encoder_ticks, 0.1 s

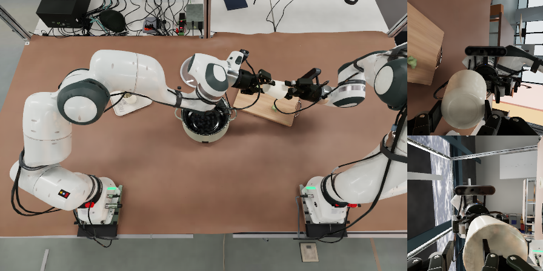R joints 13 23 -23 -141 90 60 -73, 402 -305 301, -1 94 35, 0 35 -94, 44. L joints -25 45 -48 -88 -61 173 10, 402 -243 294, 1 -90 -43, 2 -43 90, 60. Camera -89 25 1037, 35 1 -94, 0 -100 -1
2200,2306,1784,442,3072,2727,1222,44,1759,2566,1501,1043,1359,4017,2164,60

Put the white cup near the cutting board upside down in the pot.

2184,2310,1740,456,3028,2766,1245,44,1824,2478,1497,949,1373,3964,2155,19
